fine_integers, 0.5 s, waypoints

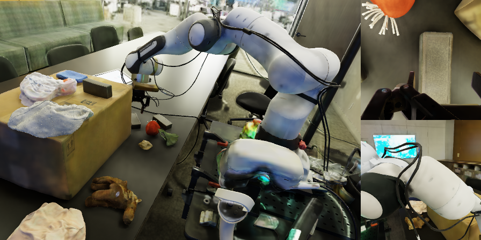R 631 -304 67, -4 28 -96, 76 63 15, 78. Camera 177 666 688, 17 -84 -51, -94 -29 16
63101,-30374,6686,-12340,-27014,-3591,7780

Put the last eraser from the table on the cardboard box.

63117,-29741,2086,-12536,-26879,-3519,7730
